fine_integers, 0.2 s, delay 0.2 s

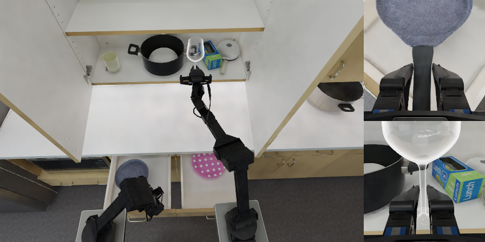R 696 -161 454, 100 -7 -1, -7 -100 3, 10. L 195 141 22, 53 41 -74, 59 -81 -2, 28. Camera -86 -48 1179, 54 -3 -84, -7 -100 -1
69578,-16101,45374,21891,-457,21564,976,19472,14114,2191,-25974,-8296,-9820,2785

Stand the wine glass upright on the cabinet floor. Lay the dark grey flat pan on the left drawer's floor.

74716,-16181,45636,21974,-537,21656,0,21121,13965,-3217,-25946,-8502,-9873,0
